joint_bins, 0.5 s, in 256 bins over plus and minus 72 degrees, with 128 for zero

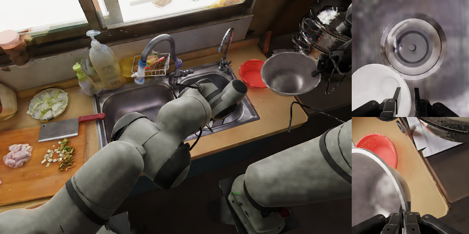R joints -6 -1 -50 -130 19 126 -38, 328 -688 383, 21 16 -96, -48 -84 -25, 5. L joints -59 75 -1 -57 14 128 -64, 394 -316 42, 11 13 -99, -8 -99 -14, 24. Camera 2 3 978, 45 -14 -88, -29 -96 0

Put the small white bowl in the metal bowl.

128 128 128 128 128 128 128 0 128 128 128 129 128 127 128 0
